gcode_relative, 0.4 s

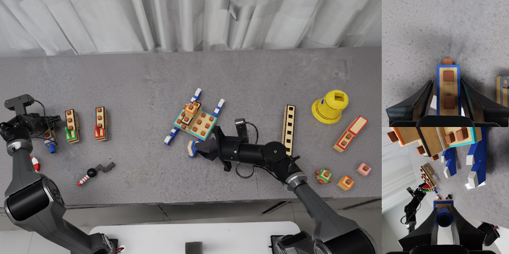R 278 -25 127, 28 85 -45, -51 -27 -82, 16. L 419 527 24, 46 18 -87, 35 -94 0, 37. Camera -6 -8 888, 42 1 -91, -2 -100 -2

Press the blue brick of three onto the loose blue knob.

T1 G91 G1 X0.0 Y0.0 Z0.0 A0.0 B0.0 C0.0 S0.0
T2 G91 G1 X0.2 Y0.6 Z-2.8 A-0.3 B0.2 C0.2 S0.0
